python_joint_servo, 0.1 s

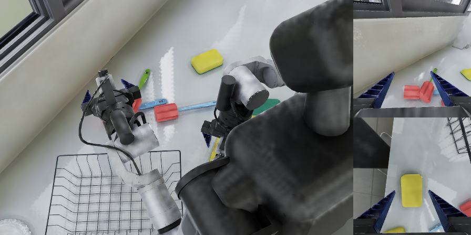R joints -54 -33 62 -115 -60 89 -133, 228 -11 58, -15 21 -97, 79 61 1, 94. L joints -10 9 5 -114 18 42 98, 537 219 191, 95 -14 -28, -15 -99 1, 103. Camera -130 373 1070, 45 -27 -85, -52 -86 0
right.servo_j([-0.943, -0.575, 1.078, -2.000, -1.054, 1.559, -2.328])
right.gripper.move(0.094)
left.servo_j([-0.167, 0.154, 0.092, -1.984, 0.307, 0.735, 1.710])
left.gripper.move(0.103)

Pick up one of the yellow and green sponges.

right.servo_j([-0.906, -0.542, 1.130, -1.939, -0.993, 1.504, -2.347])
